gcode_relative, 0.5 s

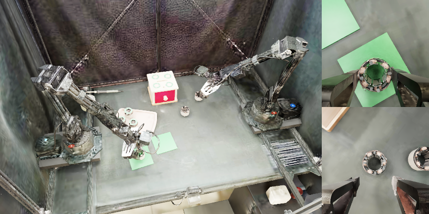R 188 -208 64, 35 23 -91, 58 -82 2, 52. L -102 199 33, -14 -36 -92, -93 36 0, 46. Camera -703 218 1040, 65 -13 -75, -20 -98 0

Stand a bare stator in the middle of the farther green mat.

T1 G91 G1 X5.0 Y2.9 Z-6.5 A0.0 B0.0 C0.0 S53.0
T2 G91 G1 X-0.3 Y0.0 Z0.0 A-0.1 B-0.1 C0.1 S53.0
